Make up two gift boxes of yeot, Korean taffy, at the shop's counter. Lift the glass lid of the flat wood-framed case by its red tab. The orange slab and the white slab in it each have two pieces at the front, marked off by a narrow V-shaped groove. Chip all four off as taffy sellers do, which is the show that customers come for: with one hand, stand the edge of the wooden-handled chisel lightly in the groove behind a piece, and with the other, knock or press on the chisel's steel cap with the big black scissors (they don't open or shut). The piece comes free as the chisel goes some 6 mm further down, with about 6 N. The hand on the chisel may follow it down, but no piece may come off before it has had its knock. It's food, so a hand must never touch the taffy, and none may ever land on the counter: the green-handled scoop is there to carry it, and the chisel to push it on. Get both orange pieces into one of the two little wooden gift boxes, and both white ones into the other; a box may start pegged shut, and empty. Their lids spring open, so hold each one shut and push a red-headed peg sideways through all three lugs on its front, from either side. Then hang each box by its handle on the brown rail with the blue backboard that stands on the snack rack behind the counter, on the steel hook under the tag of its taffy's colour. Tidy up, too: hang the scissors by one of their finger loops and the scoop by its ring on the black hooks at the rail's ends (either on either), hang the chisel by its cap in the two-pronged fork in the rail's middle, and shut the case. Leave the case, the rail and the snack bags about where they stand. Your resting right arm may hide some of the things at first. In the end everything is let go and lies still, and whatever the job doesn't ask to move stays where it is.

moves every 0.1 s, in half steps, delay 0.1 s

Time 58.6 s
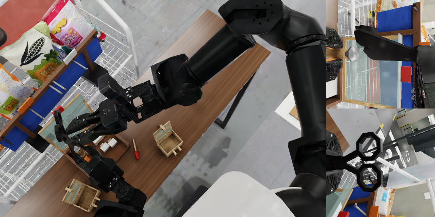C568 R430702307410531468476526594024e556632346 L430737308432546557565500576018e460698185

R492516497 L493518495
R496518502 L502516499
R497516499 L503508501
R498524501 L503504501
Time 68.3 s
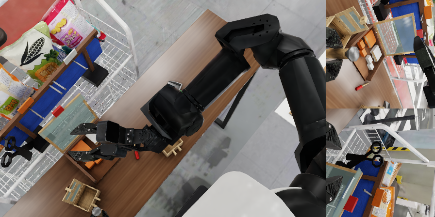C568 R434710308409541508503486599045e560648346 L451734263484544588598500518018e449657136

R611500573540478483500 L486480554506488495490
R612502574540480483500 L479470579509484491490
R610504571541478480500 L478462611509480487490
R608506570543478479500 L473464627504476485490
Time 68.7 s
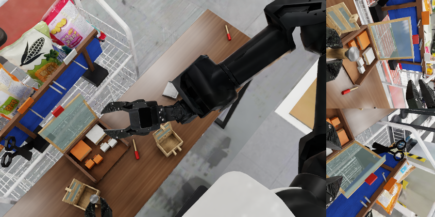C568 R457709323414550507484459590045e583637348 L449732274478543588596494527018e449665141

R597514562548474479500 L473468636495472485490
R590526552551468477500 L468476636484472486490
R582536540554462474500 L473484631473472482490
R576544537556460473500 L472488625466472481490e505564693
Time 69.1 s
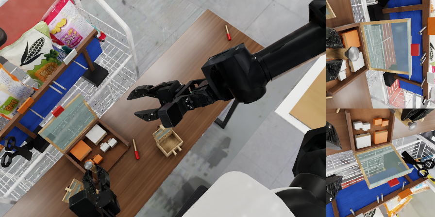C568 R475713336421560509458435563045e602635343 L444732297467557576587487548018e449683163

R574546533555456471500 L477494616464474480490e513538700
R576550532552454470500 L478500606463474478490
R576548537550452471500 L479508590464478480490
R575550539550452471500 L482512582464480480490
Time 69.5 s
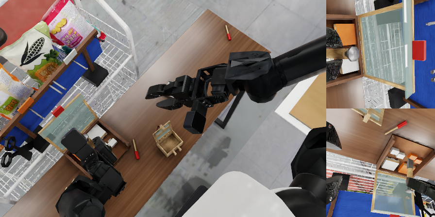C568 R490721343430571511430430514045e613638338 L440736316465580549574492566018e451689200

R575548544549450469500 L484512563469484482490
R575548539547448468500 L489506554475486485490
R571542545546446471500 L488502535483490493490e492436571
R571542545543444470500 L494498523491496495490e485444543
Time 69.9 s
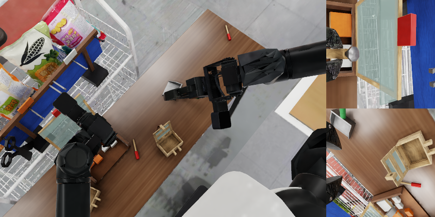C568 R505730350442580514422451461045e619640333 L438740327472592527565498576018e454680225

R570540544537444471500 L486496509
R566538539535446472500 L490496503
R557532535530452474500 L499496503
R547528524523458478500 L501496502e482478500
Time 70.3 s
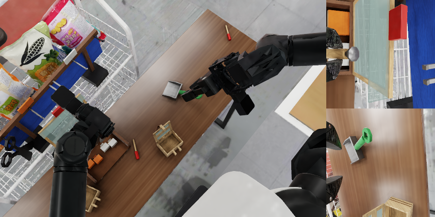C568 R518738358453587516440482422045e619640333 L437740329473593524564500576018e452674230

R536522520518468482500 L501496502e478474500
R531520514513474485500 L491496500
R520512508509482491500 L494496501
R512508507506490495500
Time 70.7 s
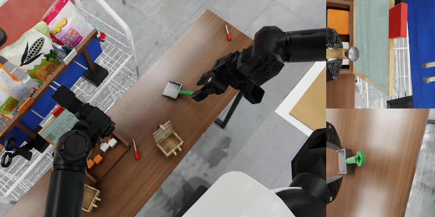C568 R525742362460590517458498409045e618639334 L437740329473593524565499576018e450671230

R506504499501494497500 Le489486501
R503504496 Le489486501
L495496498
hold
